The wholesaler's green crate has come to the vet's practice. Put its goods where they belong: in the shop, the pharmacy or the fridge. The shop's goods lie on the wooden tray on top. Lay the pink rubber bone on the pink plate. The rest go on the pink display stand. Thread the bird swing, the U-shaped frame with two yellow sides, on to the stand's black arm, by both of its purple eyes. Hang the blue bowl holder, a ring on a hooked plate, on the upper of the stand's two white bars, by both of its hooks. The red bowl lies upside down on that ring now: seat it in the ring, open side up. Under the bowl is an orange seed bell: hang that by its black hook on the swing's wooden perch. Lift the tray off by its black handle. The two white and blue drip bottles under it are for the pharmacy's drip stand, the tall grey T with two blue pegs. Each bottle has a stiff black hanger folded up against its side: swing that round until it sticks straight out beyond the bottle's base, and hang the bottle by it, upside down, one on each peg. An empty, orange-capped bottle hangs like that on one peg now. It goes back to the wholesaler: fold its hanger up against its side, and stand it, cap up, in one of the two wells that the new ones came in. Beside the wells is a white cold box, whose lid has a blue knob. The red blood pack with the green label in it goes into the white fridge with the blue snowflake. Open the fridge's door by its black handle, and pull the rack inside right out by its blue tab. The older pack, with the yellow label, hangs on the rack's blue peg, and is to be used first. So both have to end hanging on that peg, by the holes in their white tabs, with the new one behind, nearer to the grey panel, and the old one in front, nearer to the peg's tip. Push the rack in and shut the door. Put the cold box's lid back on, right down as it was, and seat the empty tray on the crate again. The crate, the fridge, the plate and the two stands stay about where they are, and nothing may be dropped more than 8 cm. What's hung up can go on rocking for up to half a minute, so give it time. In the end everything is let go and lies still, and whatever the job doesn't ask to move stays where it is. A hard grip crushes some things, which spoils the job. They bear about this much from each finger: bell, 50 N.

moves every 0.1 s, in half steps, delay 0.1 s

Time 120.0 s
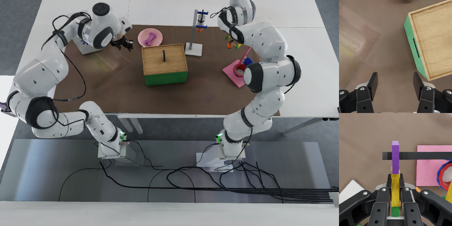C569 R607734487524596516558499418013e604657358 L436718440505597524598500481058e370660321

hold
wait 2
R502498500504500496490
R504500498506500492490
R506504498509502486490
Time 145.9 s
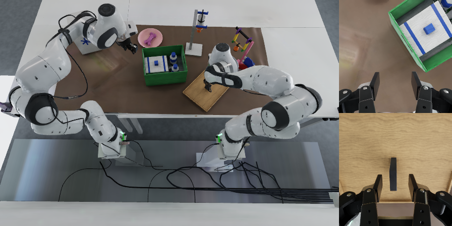C569 R569771416501600499569500573044e613653318 L443720439507598521589504454053e369659326

R502386496504488508540 L541510515504536502500
R500390500504484510540 L541510515504538502500
R498394502502480512540 L541510515504538502500
R494396506502478514529 L541510515504538502500
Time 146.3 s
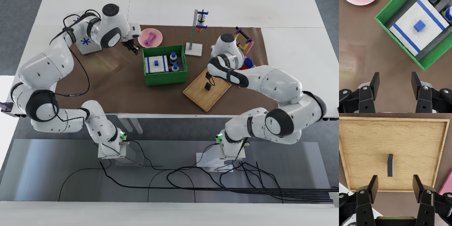C569 R570755419499600502565500576063e617655313 L448722439508598519578505438053e370659329

R490398510503474516517 L541510515504536502500
R486400510503472518505 L541510515502536502500
R484400511503472520500 L541510515502536502500
R480398509501470522500 L541510515504536502500
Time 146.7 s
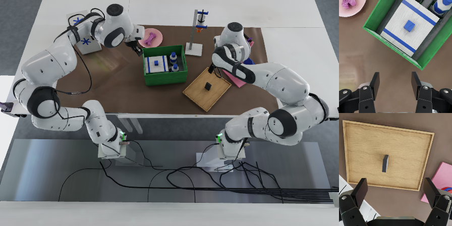C569 R571742425494600504557500583086e619655312 L453723439510598517565507424053e372658333

R478398507501470522500 L539508517504536502500
R476398507501470524500 L539510515504536502500
R474398509501470524500 L541510515504536502500
R472400509499470524500 L541510515504536502500
